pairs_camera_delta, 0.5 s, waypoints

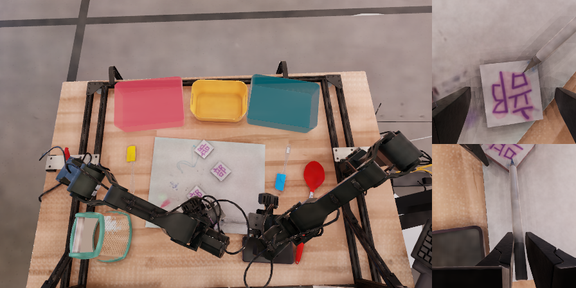R 115 251 872, -46 22 86, 15 -93 32, 8. L -12 253 913, 32 10 94, 59 76 -28, 69. Camera 972, -2 -33 -94

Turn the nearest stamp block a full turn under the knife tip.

R: position x=+0 y=+1 z=-1 rotation rx=+0.0 ry=+0.3 rz=-0.2 grip=-8 | L: position x=+1 y=+2 z=+6 rotation rx=-0.1 ry=-2.9 rz=-7.7 grip=-25
